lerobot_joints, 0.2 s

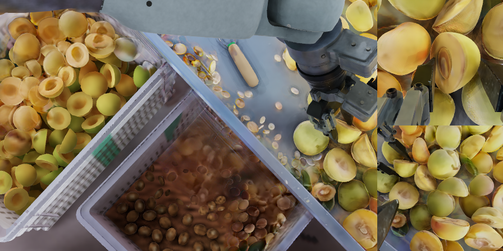R joints -57 -48 7 128 124 -18 -2, 422 -331 159, 55 15 -82, 27 -96 1, 101. L joints 144 89 -93 -64 -69 22 47, 490 -221 26, -12 -52 -85, -97 23 0, 39. Camera 207 -72 767, 23 11 -97, 45 -90 0
{"right_j1.pos": -56.9, "right_j2.pos": -47.5, "right_j3.pos": 7.4, "right_j4.pos": 127.9, "right_j5.pos": 123.9, "right_j6.pos": -18.2, "right_j7.pos": -2.3, "right_grip.pos": 100, "left_j1.pos": 144.2, "left_j2.pos": 88.6, "left_j3.pos": -92.7, "left_j4.pos": -64.2, "left_j5.pos": -68.6, "left_j6.pos": 22.5, "left_j7.pos": 46.6, "left_grip.pos": 39}

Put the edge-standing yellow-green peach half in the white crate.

{"right_j1.pos": -56.9, "right_j2.pos": -47.5, "right_j3.pos": 7.4, "right_j4.pos": 127.9, "right_j5.pos": 123.9, "right_j6.pos": -18.2, "right_j7.pos": -2.3, "right_grip.pos": 100, "left_j1.pos": 144.1, "left_j2.pos": 88.6, "left_j3.pos": -92.7, "left_j4.pos": -64.2, "left_j5.pos": -68.6, "left_j6.pos": 22.5, "left_j7.pos": 46.7, "left_grip.pos": 33}
